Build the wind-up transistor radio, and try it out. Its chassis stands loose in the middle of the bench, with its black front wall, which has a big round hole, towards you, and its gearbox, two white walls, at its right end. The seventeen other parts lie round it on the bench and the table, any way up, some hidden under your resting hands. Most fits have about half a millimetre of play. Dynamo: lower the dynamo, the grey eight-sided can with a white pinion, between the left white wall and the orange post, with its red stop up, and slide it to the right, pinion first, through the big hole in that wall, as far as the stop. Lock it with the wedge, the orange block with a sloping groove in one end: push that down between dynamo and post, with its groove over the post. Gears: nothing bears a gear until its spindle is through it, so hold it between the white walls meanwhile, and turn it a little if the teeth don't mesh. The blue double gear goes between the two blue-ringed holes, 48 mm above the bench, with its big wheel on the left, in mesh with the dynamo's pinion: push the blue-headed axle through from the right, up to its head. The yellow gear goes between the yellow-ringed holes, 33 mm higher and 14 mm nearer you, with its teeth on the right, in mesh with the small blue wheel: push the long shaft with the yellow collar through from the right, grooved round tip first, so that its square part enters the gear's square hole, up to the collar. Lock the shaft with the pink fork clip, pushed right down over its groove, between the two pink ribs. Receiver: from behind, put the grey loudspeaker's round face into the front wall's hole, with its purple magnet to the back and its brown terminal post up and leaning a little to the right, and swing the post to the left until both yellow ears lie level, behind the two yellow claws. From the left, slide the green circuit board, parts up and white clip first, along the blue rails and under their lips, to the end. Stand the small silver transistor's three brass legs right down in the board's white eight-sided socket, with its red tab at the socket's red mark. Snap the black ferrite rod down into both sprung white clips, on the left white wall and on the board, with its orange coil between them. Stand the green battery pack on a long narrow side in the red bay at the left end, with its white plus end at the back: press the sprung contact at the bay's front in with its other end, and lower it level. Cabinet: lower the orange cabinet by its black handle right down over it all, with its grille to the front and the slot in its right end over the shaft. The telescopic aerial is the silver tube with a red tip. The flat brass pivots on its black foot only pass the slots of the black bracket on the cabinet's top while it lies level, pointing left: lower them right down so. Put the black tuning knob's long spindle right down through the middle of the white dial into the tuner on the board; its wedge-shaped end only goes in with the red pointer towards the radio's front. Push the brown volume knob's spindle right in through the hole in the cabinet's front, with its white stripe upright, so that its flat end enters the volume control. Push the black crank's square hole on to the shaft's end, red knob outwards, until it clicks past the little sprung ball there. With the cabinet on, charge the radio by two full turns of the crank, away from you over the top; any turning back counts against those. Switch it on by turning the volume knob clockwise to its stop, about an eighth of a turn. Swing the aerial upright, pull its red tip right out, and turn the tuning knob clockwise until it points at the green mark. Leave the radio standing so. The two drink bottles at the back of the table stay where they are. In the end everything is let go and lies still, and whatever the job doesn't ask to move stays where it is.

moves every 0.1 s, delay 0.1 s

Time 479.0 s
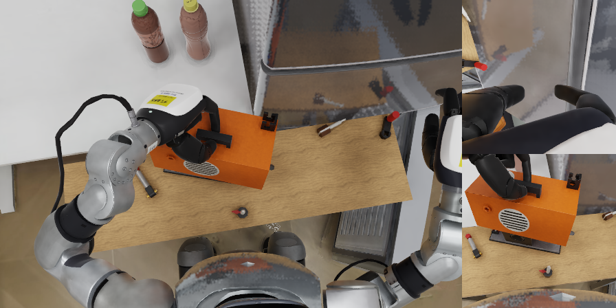C579 R595655302502560580496420560037e566676216 L493667291560577478522510597016e433648242

L495499509502496500490
L494499509502496500490
L495499508502496500490
L497499505
L498498504
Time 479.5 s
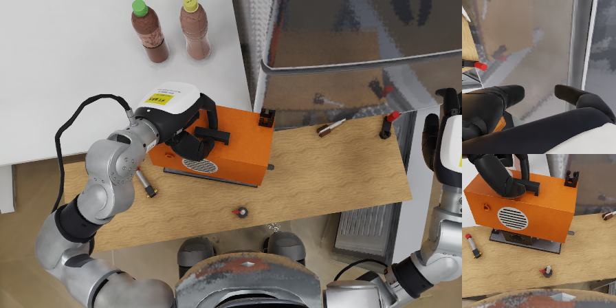C579 R595655302502560580496420560037e566676216 L492667293561577481519509598016e433648242

L499498501
L500499500
hold
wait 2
L500505498501501499490
L500511496503500499490
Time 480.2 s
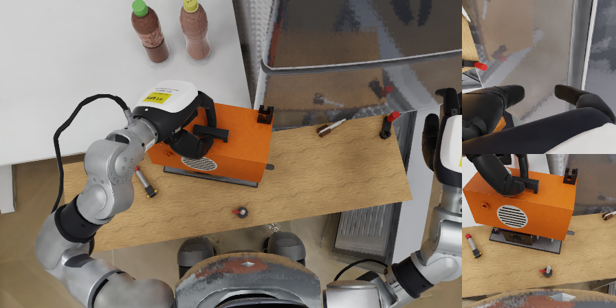C579 R595655302502560580496420560037e566676216 L492668294561577482518508598016e433649241

L500508497503501499490
L501504498505501499490
L501504498504501499490
L501506497504501500490
L502505497504501500490
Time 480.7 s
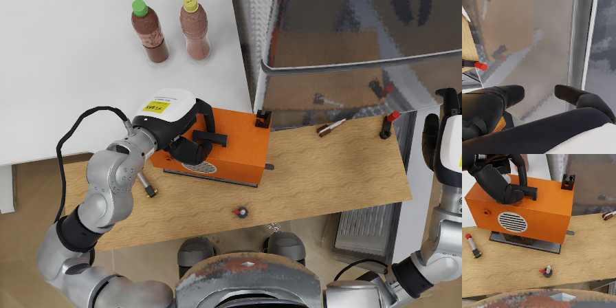C579 R595655302502560580496420560037e566676216 L491672292562577485518505598016e432652236

L502506497504501499490
L502506496504501499490
L502504497504501500490
L502501498503502500490
L502500499
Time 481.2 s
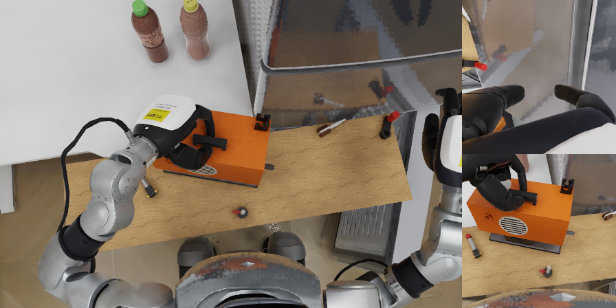C579 R595655302502560580496420560037e566676216 L491675291563577489517501598016e431655233

L502500499
hold
hold
hold
hold
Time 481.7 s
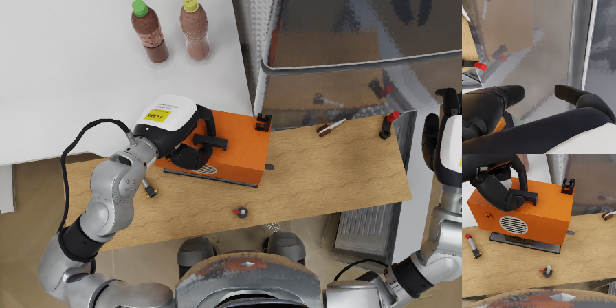C579 R595655302502560580496420560038e566676216 L491674291563577489518499598016e431655232

L501505497501500500490
L500510496503500499490
L500507496
L502504497504501500490
L503504497504501500490
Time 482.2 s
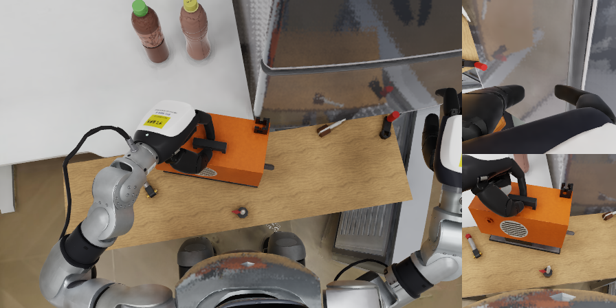C579 R595655302502560580496420560038e566676216 L491678290563577491517497598016e431657228

L502507496504501500490
L502507496503502499490
L503505496503502499490
L502505496503502499490
L501505497
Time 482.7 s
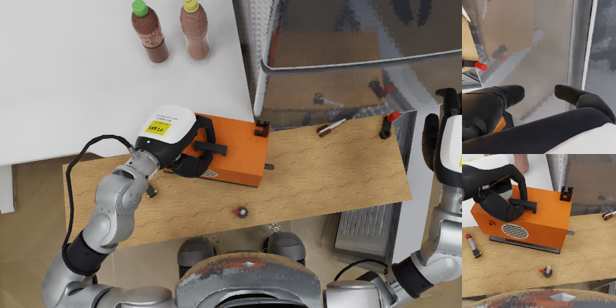C579 R595655302502560580496420560038e566676216 L491681289564576494517493598016e431659225

L502502497
L502501498
L502500498
L502500498
L502500498
L502500498
L502500498
L502500498
L502500498
L502500498
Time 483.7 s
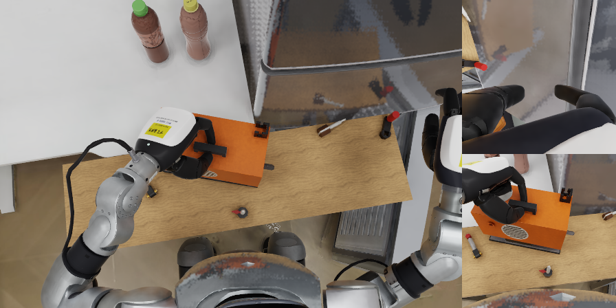C579 R595655302502560580496420560038e566676216 L491681289564577494518492598016e431659223

hold
hold
hold
L500506499501500500490
L500511498
L500509498
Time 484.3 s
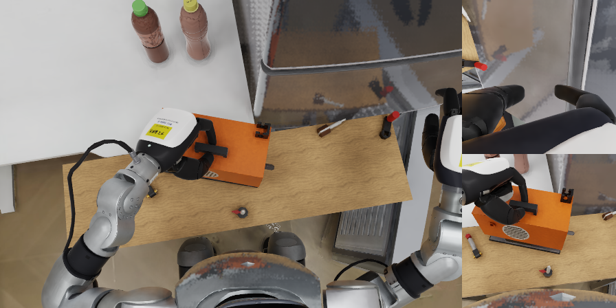C579 R595655302502560580496420560038e566676216 L491683289565576495518491598016e432659222

L499509499501500501490
L499510499501500501490
L498510499502500500490
L499510498
L499509499
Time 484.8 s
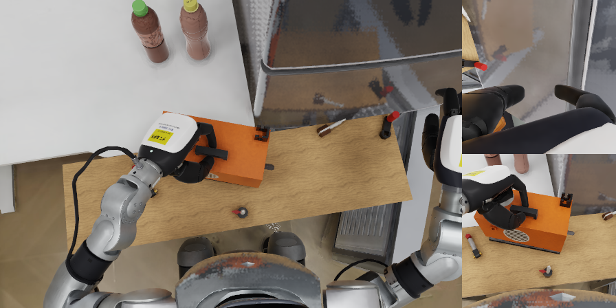C579 R595655302502560580496420560038e566676216 L491686288565576497518489598016e432661219

L499509499501501500490
L499507499
L500504499
L501502499
hold
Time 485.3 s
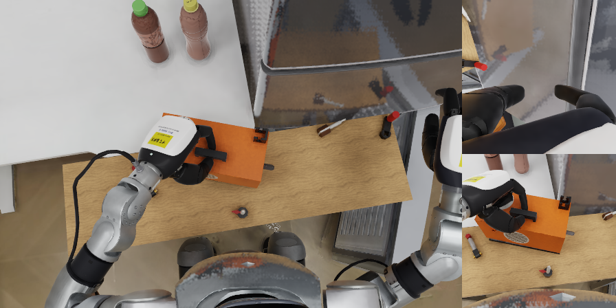C579 R595655302502560580496420560038e566676216 L491688288565576498518488598016e432661218

hold
hold
L501504499501499500490
L501507499502498499490
L500507499503498499490
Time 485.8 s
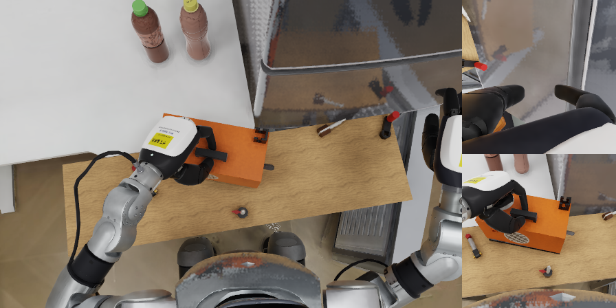C579 R595655302502560580496420560038e566676216 L491690288565576499517487598016e433661217

L501503500
hold
hold
hold
hold
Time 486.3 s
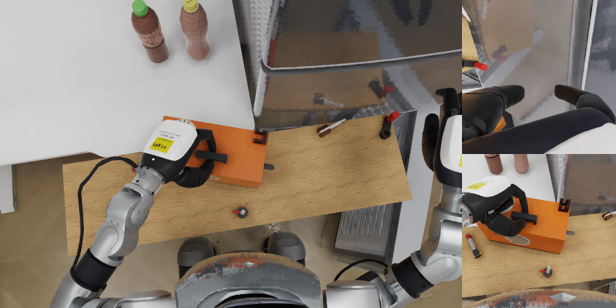C579 R595655302502560580496420560038e566676216 L491691287565576501516485598016e433662215

L500501501
L500503501
L500505501
L500506501
L500505500
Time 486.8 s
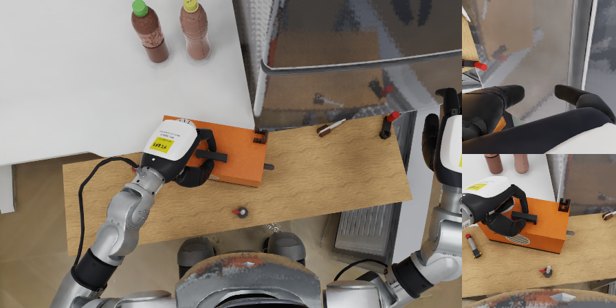C579 R595655302502560580496420560038e566676216 L491692288565576501516485598016e433662215

L500502500
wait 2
L499502499499500500490
L499504498498500501490
L499504498
L499504498
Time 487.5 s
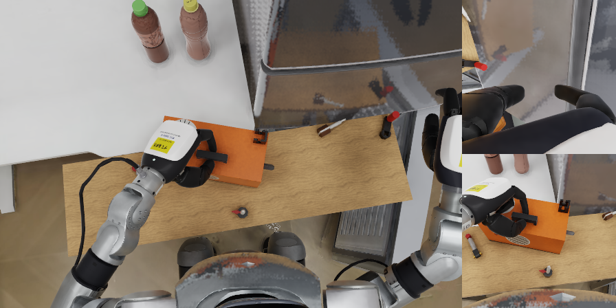C579 R595655302502560580496420560038e566676216 L491693288565576501516485598016e433663215

L499503498
L499503498
L499502498
L499502498
L499502499
L499502499
L499502498
L499502498
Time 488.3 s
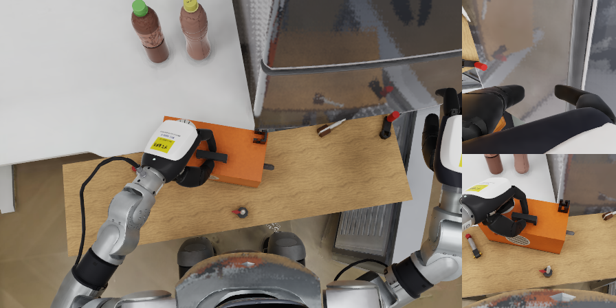C579 R595655302502560580496420560038e566676216 L491693288565576501516485598016e433663215

L499501499
L499502499
L499502499
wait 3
L500500500500500500526
L500500500500500500526
L500500500500500500516
L502496503502499499506
L502497502
L502497502
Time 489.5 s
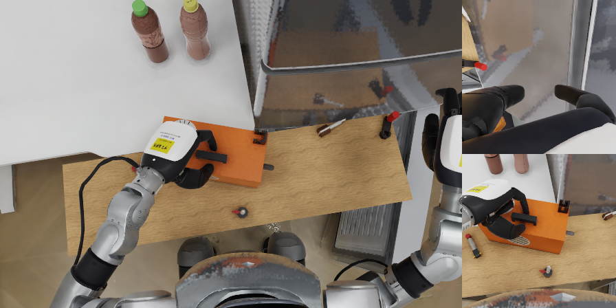C579 R595655302502560580496420560038e566676216 L490694287564577499516487598029e433662215

L502497502
L502497501
L502497501
L501497501
L500498502
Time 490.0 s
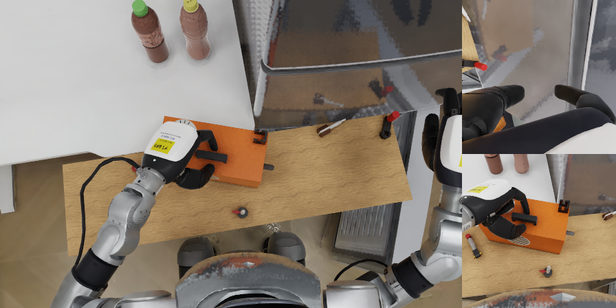C579 R595655302502560580496420560038e566676216 L491694287565576500516487598029e433663215

L500498502
hold
hold
L500494500
L500489500
L500482499
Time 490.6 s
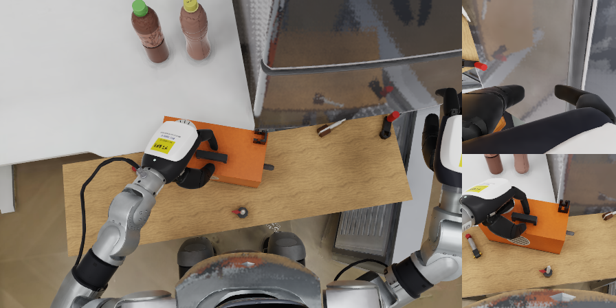C579 R595655302502560580496420560038e566676216 L491692287564576501516485598029e433662216

L500478498
L500468495499501500500
L499460493500501501500
L490471483503505507500
L481486474506509512500
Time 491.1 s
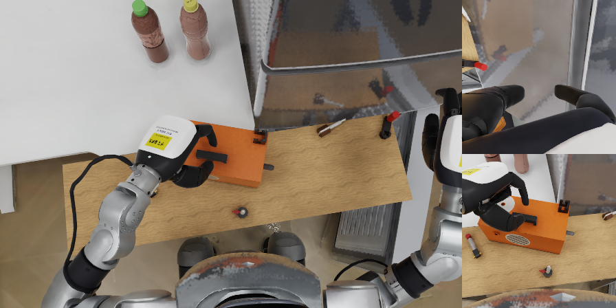C579 R595655302502560580496420560038e566676216 L491679285562578501519484597030e431658215

L475503473509512515505
L476508477512514516505
L475514483513515516505
L471517487513514517500
L471520490512514517505
